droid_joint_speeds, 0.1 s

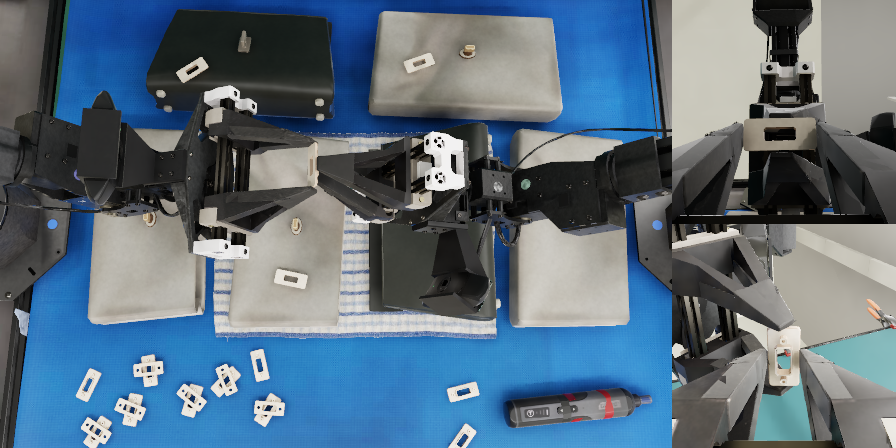R joints 2 11 40 1 -74 -91, -7 27 284, -1 92 40, 0 -40 92, 17. L joints 0 0 56 1 -79 0, -3 48 290, -1 -91 40, -100 1 -1, 38. Camera -159 12 778, 21 1 -98, 1 -100 -1

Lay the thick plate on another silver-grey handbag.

[0.00, 0.00, 0.00, 0.00, 0.00, 0.00, 0.93, 0.00, 0.00, 0.00, 0.00, 0.00, 0.00, 0.55]
